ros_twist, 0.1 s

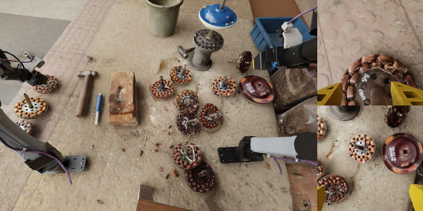R 275 -443 320, 48 -1 -88, 2 -100 2, 93. L 451 585 85, 59 -10 -80, -48 -84 -25, 50. Camera -82 -3 716, 45 -4 -89, -6 -100 2

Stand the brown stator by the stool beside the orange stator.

right_twist: {linear: {x: 0.000, y: 0.000, z: 0.000}, angular: {x: 0.00, y: 0.00, z: 0.00}}
right_gripper: {position: 0.093}
left_twist: {linear: {x: 0.061, y: 0.030, z: 0.089}, angular: {x: 0.18, y: -0.33, z: -0.04}}
left_gripper: {position: 0.052}
